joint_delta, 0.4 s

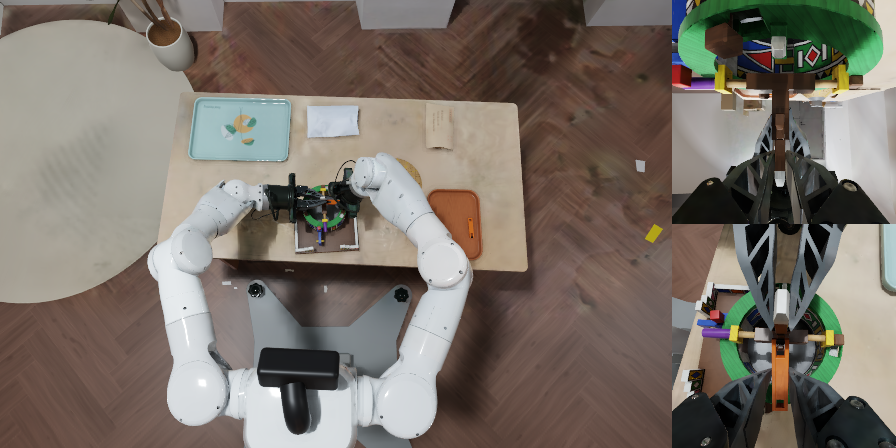R joints 2 -68 -25 -58 47 12 59, 521 -45 120, -3 42 -91, 99 14 3, 14. L joints 0 -70 60 -55 64 40 56, 514 4 158, 11 -96 -26, 99 11 0, 8. Camera 112 -71 1398, 26 2 -97, 5 -100 -1

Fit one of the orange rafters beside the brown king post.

R473516517522521447506486 L500500500500500500500492
